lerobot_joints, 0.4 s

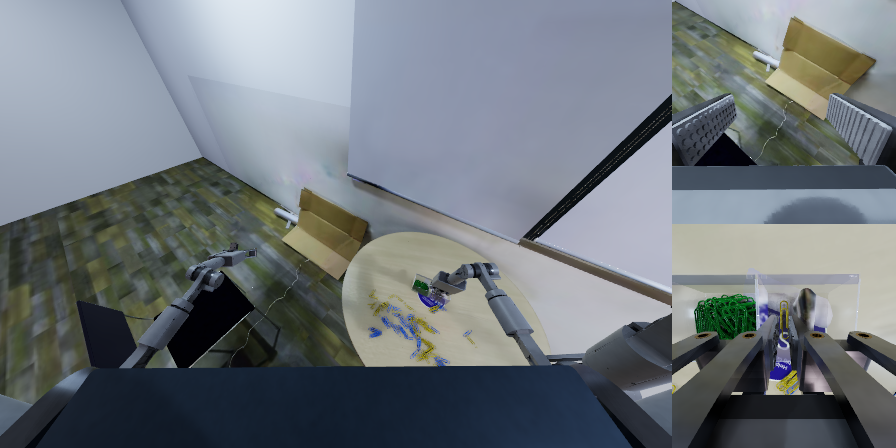R joints -94 90 105 -89 12 71 28, 473 -479 47, 26 -14 -96, -48 -88 0, 10. L joints 74 103 -93 -80 8 42 -19, 615 426 184, 76 -3 -65, -1 -100 3, 81. Torso joints 307. Base. Camera 59 -2 904, 71 0 -70, -1 -100 -1
{"right_j1.pos": -94.0, "right_j2.pos": 89.9, "right_j3.pos": 104.5, "right_j4.pos": -89.3, "right_j5.pos": 12.2, "right_j6.pos": 70.9, "right_j7.pos": 27.7, "right_grip.pos": 12, "left_j1.pos": 74.2, "left_j2.pos": 103.3, "left_j3.pos": -93.5, "left_j4.pos": -79.6, "left_j5.pos": 8.3, "left_j6.pos": 42.0, "left_j7.pos": -19.3, "left_grip.pos": 100, "t1.pos": 306.9, "forward.pos": 0.0, "left.pos": 0.0, "turn_left.pos": 0.0}

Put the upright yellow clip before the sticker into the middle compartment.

{"right_j1.pos": -94.1, "right_j2.pos": 89.9, "right_j3.pos": 104.6, "right_j4.pos": -91.8, "right_j5.pos": 12.3, "right_j6.pos": 73.1, "right_j7.pos": 27.7, "right_grip.pos": 14, "left_j1.pos": 74.2, "left_j2.pos": 103.3, "left_j3.pos": -93.5, "left_j4.pos": -79.6, "left_j5.pos": 8.3, "left_j6.pos": 42.0, "left_j7.pos": -19.3, "left_grip.pos": 100, "t1.pos": 306.9, "forward.pos": 0.0, "left.pos": 0.0, "turn_left.pos": 0.0}
